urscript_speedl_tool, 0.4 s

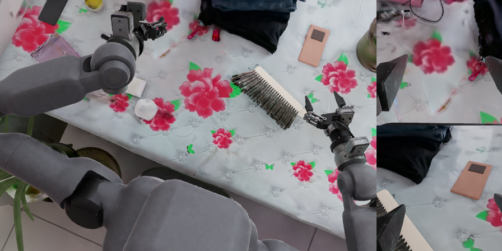R 412 938 263, -11 41 91, 99 -6 15, 88. L -112 819 463, 16 63 76, 99 -5 -17, 76. Camera 1093, 0 98 17, 100 0 0

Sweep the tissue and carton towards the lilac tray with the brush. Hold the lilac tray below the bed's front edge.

speedl(in_tool([-0.044, 0.049, -0.047, 0.38, -0.17, -0.26]), a=5) # right
rq_move(16) # right
speedl(in_tool([-0.059, -0.124, 0.014, 0.32, -0.08, -0.30]), a=5) # left
rq_move(64) # left
